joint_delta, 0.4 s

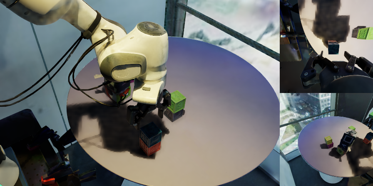R joints -15 7 -6 -135 0 142 74, 476 -178 148, 0 0 -100, 100 -6 0, 88. Camera 128 -609 807, 42 59 -69, 81 -59 0

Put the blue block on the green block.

R495503502504500500493500
